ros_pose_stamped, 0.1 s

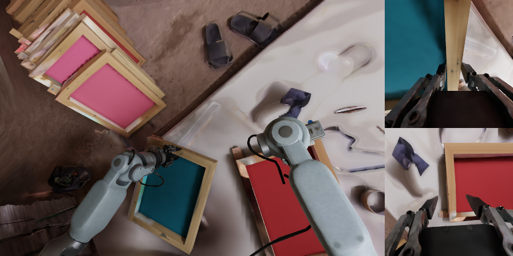R 522 -283 160, 1 -6 -100, -94 -34 1, 70. L 498 132 93, 23 -25 -94, 91 -30 30, 32. Camera 450 -213 951, 17 32 -93, 5 -95 -31
right_pose: {position: {x: 0.5215, y: -0.2832, z: 0.1605}, orientation: {x: 0.819, y: -0.573, z: 0.019, w: 0.021}}
right_gripper: {position: 0.0696}
left_pose: {position: {x: 0.4983, y: 0.1325, z: 0.0928}, orientation: {x: 0.804, y: 0.569, z: 0.022, w: 0.169}}
left_gripper: {position: 0.0319}

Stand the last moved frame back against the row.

right_pose: {position: {x: 0.5214, y: -0.2830, z: 0.1603}, orientation: {x: 0.819, y: -0.573, z: 0.019, w: 0.022}}
right_gripper: {position: 0.0703}
left_pose: {position: {x: 0.4854, y: 0.1305, z: 0.1490}, orientation: {x: 0.799, y: 0.554, z: 0.060, w: 0.225}}
left_gripper: {position: 0.0000}
